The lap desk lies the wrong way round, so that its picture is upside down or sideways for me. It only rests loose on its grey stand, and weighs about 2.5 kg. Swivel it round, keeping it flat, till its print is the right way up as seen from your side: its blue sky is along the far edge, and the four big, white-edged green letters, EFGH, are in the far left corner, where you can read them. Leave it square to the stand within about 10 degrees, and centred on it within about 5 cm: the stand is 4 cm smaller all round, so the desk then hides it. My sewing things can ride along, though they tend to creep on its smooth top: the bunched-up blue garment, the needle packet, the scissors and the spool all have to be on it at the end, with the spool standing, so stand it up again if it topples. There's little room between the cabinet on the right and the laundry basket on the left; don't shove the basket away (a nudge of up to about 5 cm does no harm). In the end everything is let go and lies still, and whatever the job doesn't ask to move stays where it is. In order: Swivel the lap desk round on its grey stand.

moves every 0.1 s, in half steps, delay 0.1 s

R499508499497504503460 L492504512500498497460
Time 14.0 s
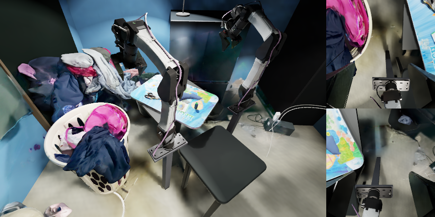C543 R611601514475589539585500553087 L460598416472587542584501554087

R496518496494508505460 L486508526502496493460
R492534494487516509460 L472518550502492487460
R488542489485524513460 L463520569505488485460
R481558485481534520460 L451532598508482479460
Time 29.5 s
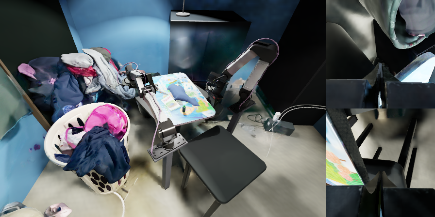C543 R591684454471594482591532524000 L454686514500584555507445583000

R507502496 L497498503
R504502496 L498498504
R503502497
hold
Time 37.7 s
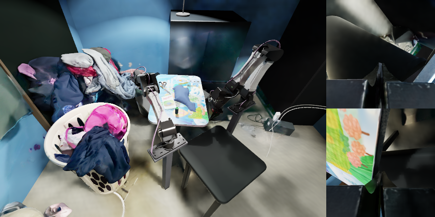C543 R577683424454589501588546509000 L480694513534574558552434554000

R434448484491506535500 L584444500507520481500
R410426478489508548500 L605444497504524475500
R385400474487510560500 L621442493501528472500
R360376470485514573500 L641442489499532466500
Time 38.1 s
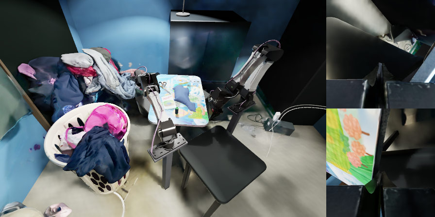C543 R577683424453588501588546510000 L481694514536572559553432551000

R346364467485516579500 L655440492502534463500
R333352462484518587500 L669438493503538459500
R327350457486518588500 L673440497506540459500
R322348458487522590500 L677442502509542459500
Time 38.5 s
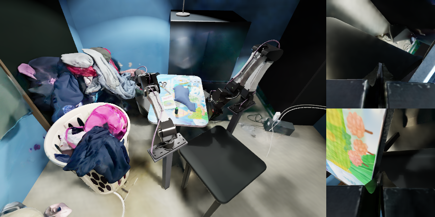C543 R576683423451587502587548513000 L482693515537571559553431550000

R320350465488526589500 L678444503511544458500
R321352475491530589500 L675448503512546457500
R325358485493534587500 L674452502512546457500
R331364491497536586500 L669456499513546458500
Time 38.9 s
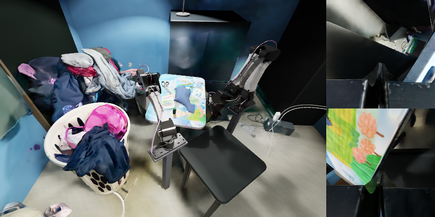C543 R571682418446584502583553517000 L487691519540567562554428543000

R335366496499538585500 L669458496512546460500
R337368499500540584500 L669462496512548460500
R343374505500540581500 L670464497513548461500
R349380509502542577500 L669466499515550463500
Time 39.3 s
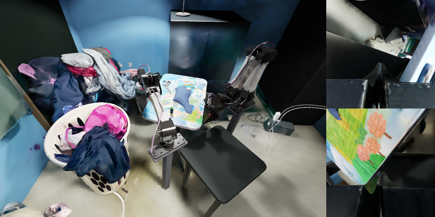C543 R564682415438579506578560519000 L490690523544561566555423534000

R359386514502540574500 L668474489510548464500
R370390518502540568500 L668480480508548464500
R381396521501538564500 L661484473503546465500
R391400526500538559500 L657488468500546465500
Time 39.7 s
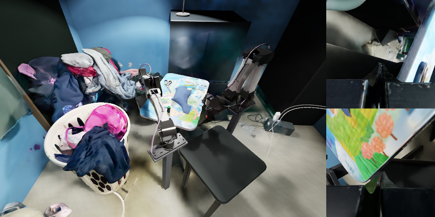C543 R558681413432573512573565520000 L492688527547554570556421524000

R399404532500536557500 L652490462496544466500
R409408536499536552500 L646490459493544466500
R440442532502526536500 L602494473497532476500
R469474525505516520500 L557494486501520486500
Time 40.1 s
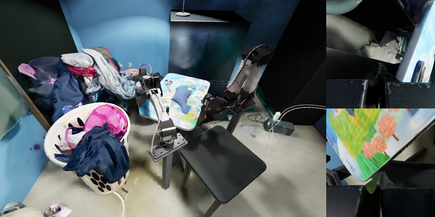C543 R556681413431571513572567520000 L493687528548551571556419520000

R495498521510508508500 L517492492505510493500
R519520518512502495500 L479492500508500500500
R536524513508500485500 L460486506514498509500
R552528507505500476500 L444478513520498519500
R547524504502500479500 L450478513520498519500
